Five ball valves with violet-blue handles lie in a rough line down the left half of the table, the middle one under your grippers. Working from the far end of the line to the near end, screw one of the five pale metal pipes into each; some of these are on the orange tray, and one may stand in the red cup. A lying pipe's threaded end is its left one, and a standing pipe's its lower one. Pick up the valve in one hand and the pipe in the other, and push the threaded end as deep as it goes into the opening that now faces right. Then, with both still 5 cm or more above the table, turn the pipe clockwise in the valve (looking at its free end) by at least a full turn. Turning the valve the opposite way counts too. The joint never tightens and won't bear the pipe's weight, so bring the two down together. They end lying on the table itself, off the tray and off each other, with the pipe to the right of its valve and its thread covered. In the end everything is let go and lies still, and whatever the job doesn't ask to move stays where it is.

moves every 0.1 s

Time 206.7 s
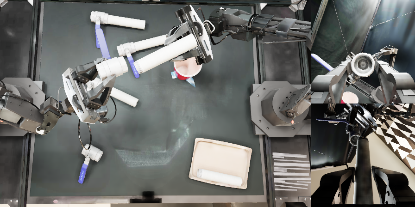C581 R514636298426467441451467580032 L480633286580469552542467415042

R497494507498503502490 L505501500
R498496505499502502490 L504501500
R498498503 L503501499
R499499501 L502501499
hold
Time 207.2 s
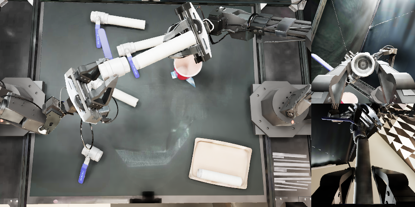C581 R513634299425465443453467582032 L481633286580469551541467415042

hold
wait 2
R498496498
R497492496501500500490
R494494495
R492496496500500500490
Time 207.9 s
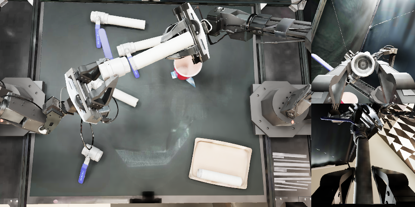C581 R511634298425466443453466582032 L481633286580469551541467415042

R493497497
R494498497
R497495498
R499492497500499500490
R501490497
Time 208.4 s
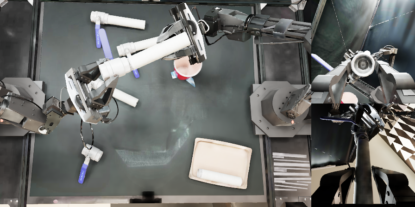C581 R509633298425466444454466582032 L481633286580469551541467415042

R501489497
R501489497
R502488497
R501492497500499503490 L499503500501500500490
R500495497499499504490 L498505500502500499490
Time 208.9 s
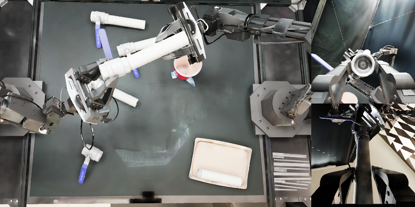C581 R509632298425466443453467582032 L481633286580468551541467415042

R499499497498499506490 L498505500503500497490
R499502497497499507490 L497506501504500496490
R498502498497500507490 L497507501504500496490
R498503498497500507490 L497507501504500496490
R499504499497499506490 L497507501504500496490
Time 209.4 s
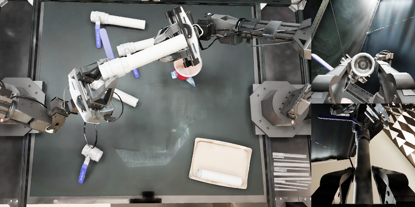C581 R507634297429457445457466583032 L481633286577459549537467414042

R498505500497499506490 L498508501503500497490
R499503500498499504490 L498507501
R499502500 L499503500502500499490
R498503499 L499501499501500499490
R498502499
